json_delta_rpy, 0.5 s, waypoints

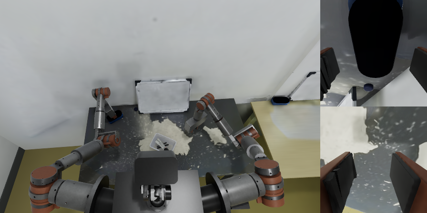R 440 -249 130, -1 0 -100, 57 -82 -1, 35. L 613 328 86, 9 -16 -98, 84 54 -1, 72. Camera -132 -4 1270, 56 -2 -83, -3 -100 0

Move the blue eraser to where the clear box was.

{"right": {"rotation": {"roll": 0.1, "pitch": 0.0, "yaw": 0.1}}, "left": {"position": {"x": 4.0, "y": -2.6, "z": -37.0}, "rotation": {"roll": 0.8, "pitch": -0.2, "yaw": 0.5}}}
